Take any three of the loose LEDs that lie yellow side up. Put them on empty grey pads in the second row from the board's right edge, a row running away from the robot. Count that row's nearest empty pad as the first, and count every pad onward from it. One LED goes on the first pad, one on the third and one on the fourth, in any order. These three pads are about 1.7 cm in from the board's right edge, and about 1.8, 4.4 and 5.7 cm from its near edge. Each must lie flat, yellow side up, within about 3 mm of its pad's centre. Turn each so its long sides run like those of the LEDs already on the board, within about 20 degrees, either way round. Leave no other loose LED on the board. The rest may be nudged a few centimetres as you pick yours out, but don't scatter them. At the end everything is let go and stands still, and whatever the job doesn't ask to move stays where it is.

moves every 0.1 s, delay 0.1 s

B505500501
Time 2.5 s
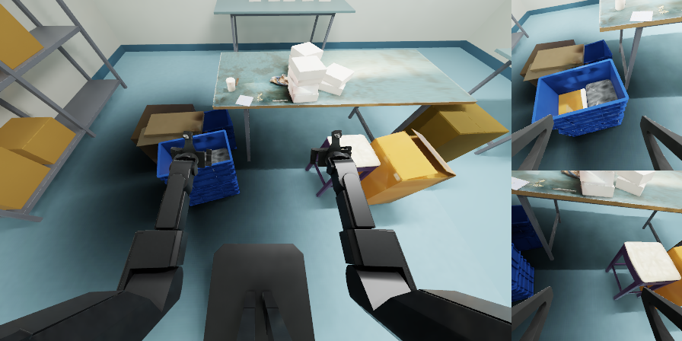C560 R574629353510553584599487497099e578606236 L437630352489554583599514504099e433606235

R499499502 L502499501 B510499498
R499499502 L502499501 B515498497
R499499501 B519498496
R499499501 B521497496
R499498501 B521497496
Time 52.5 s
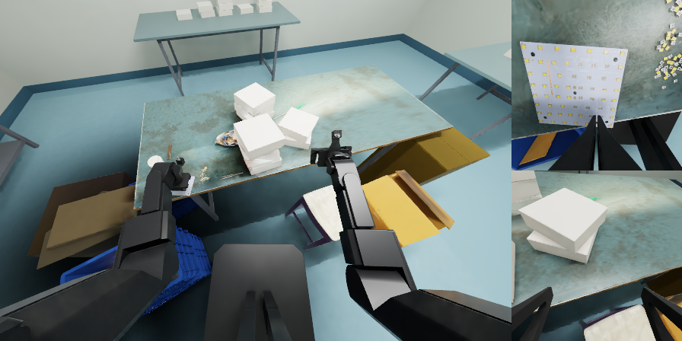C561 R574634345509552585599487498099e579611227 L418669311499600501600501504001e431609233

L504508496
L505509495
L505507496
L503504497
L501502499
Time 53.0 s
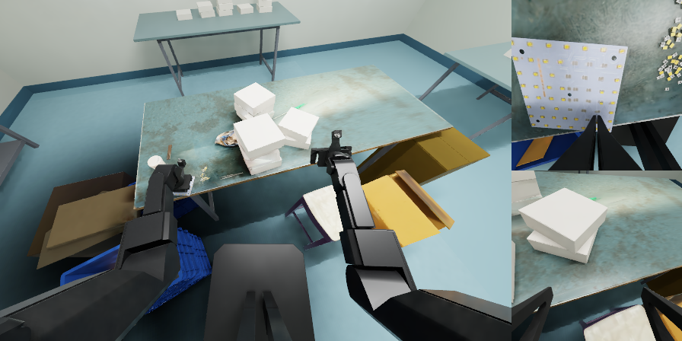C561 R574634345509552585599487498099e579611227 L420671310499600501600501504001e431609233

L501501499
L501501499
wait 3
L501501499
hold
L501501499500500499508
L501501500500500499508
L500500500500500500506
hold
hold
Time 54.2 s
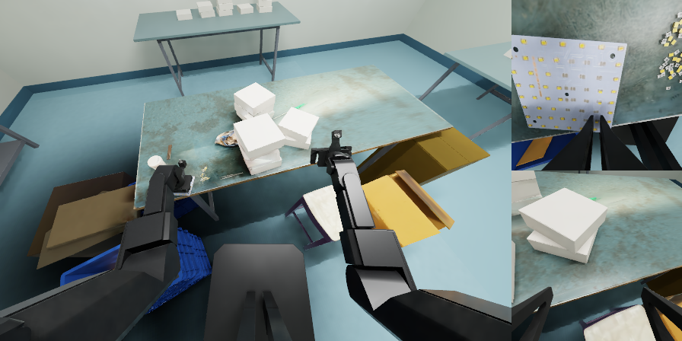C561 R574634345509552585599487498099e579611227 L420672310499600500600501504007e431610232

hold
L499494504502500500500
L498489509504500501500
L499481504503500501517
L499472499502500501517
L500471493503500501515
L498473490504500501507
L498482494503500500500
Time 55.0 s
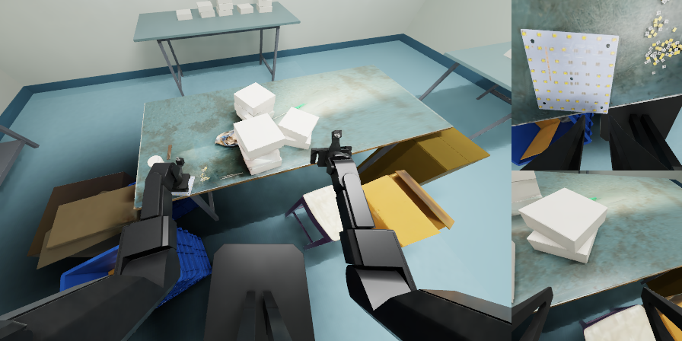C561 R574634345509552585599487498099e579611227 L420663307499600500600501503028e432610229

L498489501503500500500
L499493505
L498494505
L498494505
L498494504
L498495504
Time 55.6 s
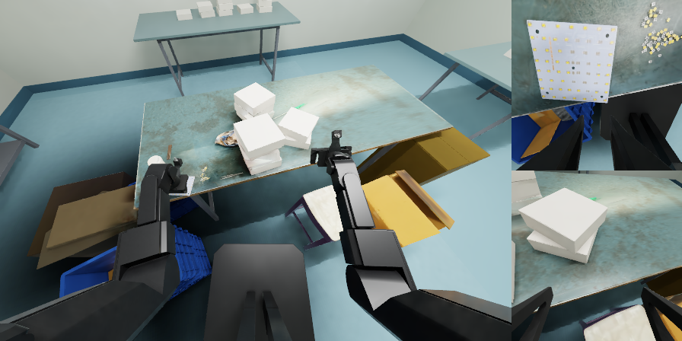C561 R574634345509552585599487498099e579611227 L420661306499600502600501503029e432611226

L499496503
L499498502
hold
hold
hold
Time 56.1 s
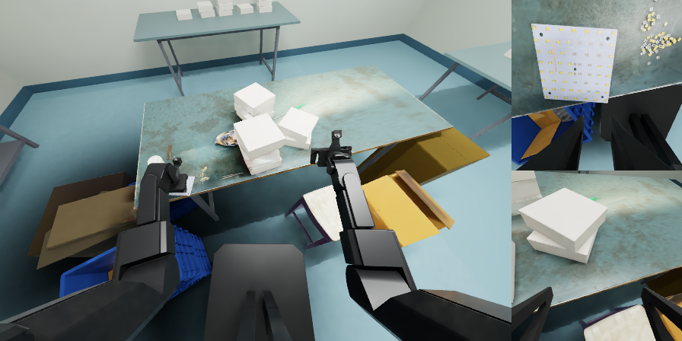C561 R574634345509552585599487498099e579611227 L420661306499600502600501503029e432611226

hold
hold
hold
hold
hold
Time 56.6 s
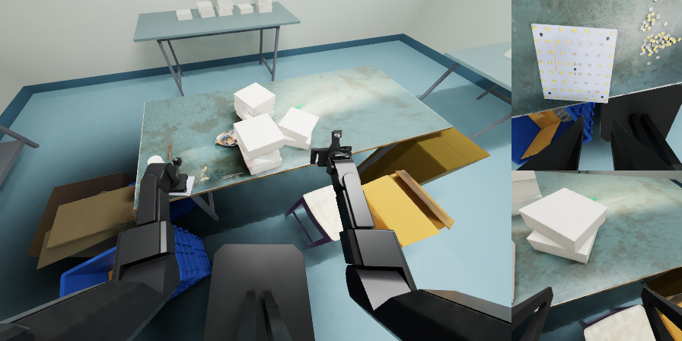C561 R574634345509552585599487498099e579611227 L420661306499600502600501503029e432611226

hold
hold
hold
hold
hold
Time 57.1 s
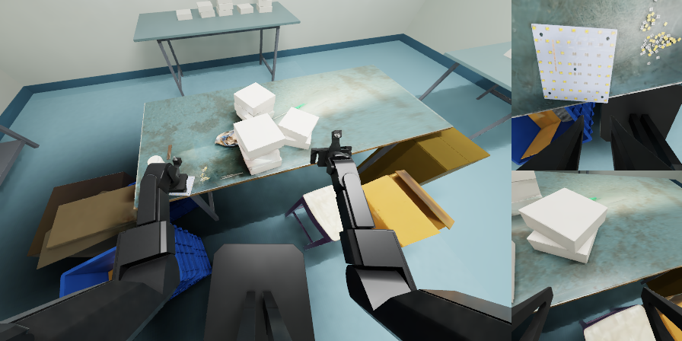C561 R574634345509552585599487498099e579611227 L420661306499600502600501503029e432611226

done
